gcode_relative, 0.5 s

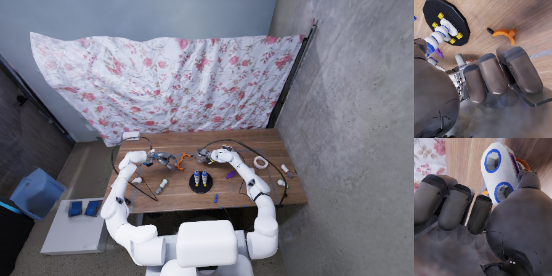R 694 -2 87, 54 -12 -83, -45 -88 -16, 53, tips -51 -124 238, -52 -191 243, -20 -140 138, -1 -142 133, 16 -149 128. L 556 201 188, -50 -42 -76, 87 -22 -45, 47, tips -90 134 214, -89 195 219, -43 152 124, -25 150 119, -8 162 111. Camera -118 13 1284, 65 -4 -76, -6 -100 1

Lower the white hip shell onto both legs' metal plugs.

T1 G91 G1 X-26.0 Y-23.5 Z15.4 A14.6 B10.0 C-8.7 S11.3
T2 G91 G1 X0.0 Y0.0 Z0.0 A0.0 B0.0 C0.0 S49.2
